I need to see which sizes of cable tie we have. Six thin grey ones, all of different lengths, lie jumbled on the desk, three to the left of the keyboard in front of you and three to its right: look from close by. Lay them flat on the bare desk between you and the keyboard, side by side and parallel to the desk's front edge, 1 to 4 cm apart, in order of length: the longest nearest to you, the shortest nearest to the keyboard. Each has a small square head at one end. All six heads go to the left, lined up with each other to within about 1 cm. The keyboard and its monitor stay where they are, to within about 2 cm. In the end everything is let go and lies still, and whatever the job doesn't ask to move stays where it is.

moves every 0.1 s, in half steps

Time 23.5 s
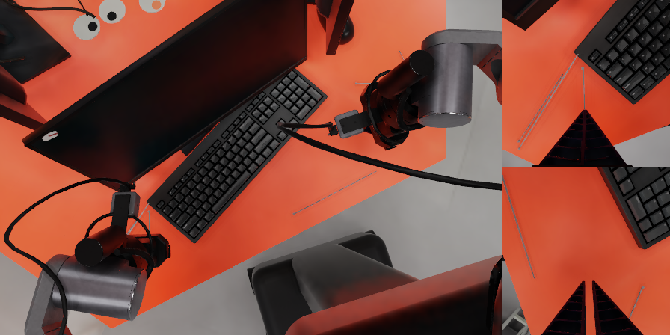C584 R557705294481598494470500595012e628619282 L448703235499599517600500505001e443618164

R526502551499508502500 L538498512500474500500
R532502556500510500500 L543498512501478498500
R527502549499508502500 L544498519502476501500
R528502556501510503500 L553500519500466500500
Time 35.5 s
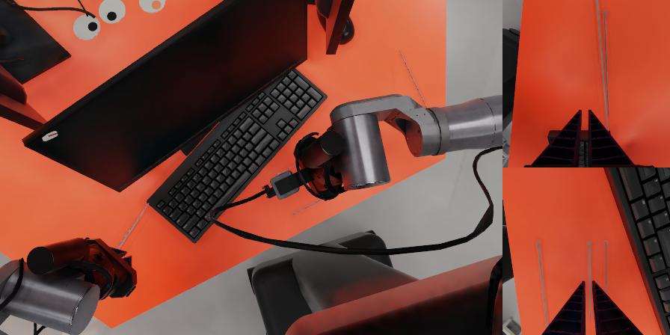C584 R527713269479597490455500589011e602633278 L436705227503600502424501565011e427578189

R497456501 L481500503503494499500
R495460502 L487500501502496501500
R498468504 L487502499
R498478504 L491502496500498500500
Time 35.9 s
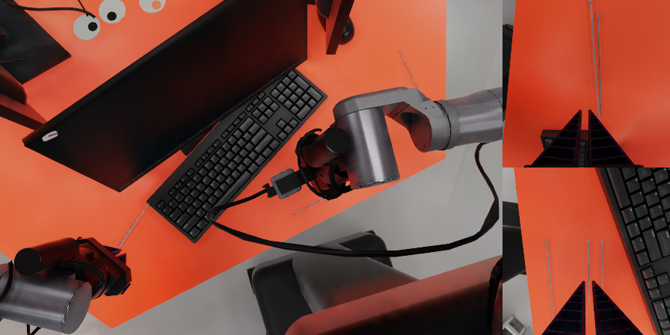C584 R527707269479597490455500589011e603630280 L433704228503600504422500563011e427577189

R499490502e502504496 L488502497501494498505
Re501506494 L483502499503492497505
L487500499
L488500497500496500500
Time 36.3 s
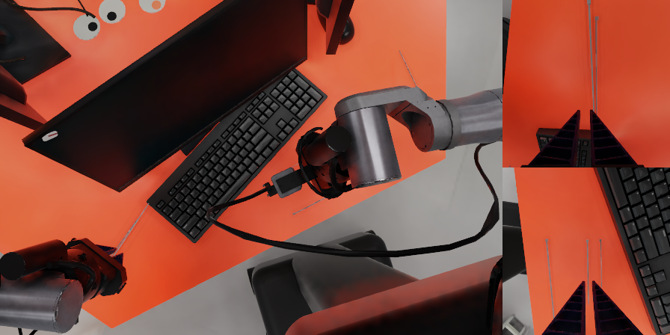C584 R527706270479597490455500590011e603631280 L431704229504600506420500559015e427577188

L489502500500494500500
L485502500
L492502499
L493502501501498498500
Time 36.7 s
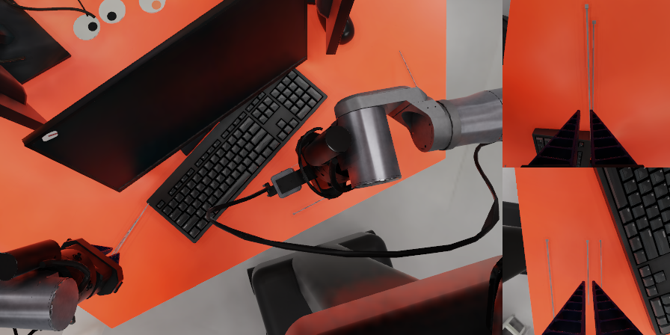C584 R527705269479597490455500589011e603631280 L430704229505600507418500557015e427577188

L490502502
L488502501
L494502499
hold
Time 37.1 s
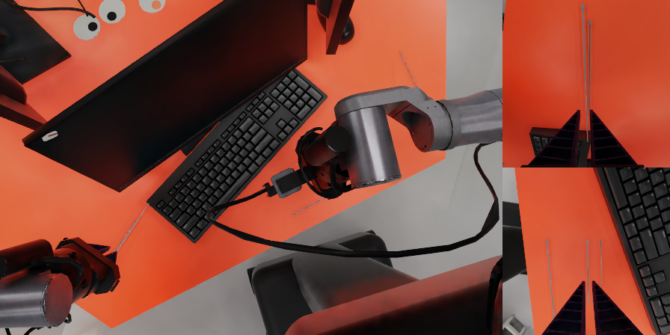C584 R527705269479597490455500589011e603631280 L428704229505600507418500557015e427578188

hold
hold
L499526497500498500500
L499548497
L500548496
